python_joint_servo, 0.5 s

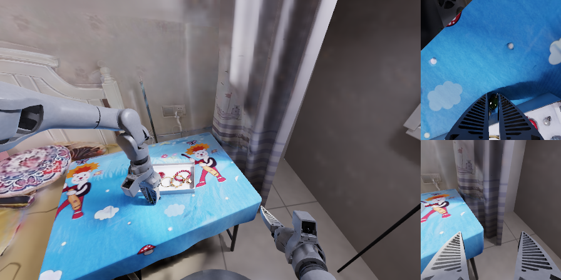R joints -107 3 -8 -145 -3 -26 -11, 390 -227 105, 88 -12 -47, -13 -99 0, 119. L joints -44 41 127 -76 59 -57 -16, 499 278 16, 0 0 -100, 34 94 0, 20. Base. Camera 48 27 670, 81 0 -59, 0 -100 0
right.servo_j([-1.864, 0.044, -0.140, -2.532, -0.053, -0.452, -0.198])
right.gripper.move(0.119)
left.servo_j([-0.771, 0.723, 2.208, -1.327, 1.025, -0.992, -0.277])
left.gripper.move(0.020)
base.move(0.000, 0.000, 0.000)

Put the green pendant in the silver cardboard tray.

left.servo_j([-0.790, 0.773, 2.218, -1.401, 1.020, -0.981, -0.308])
left.gripper.move(0.010)
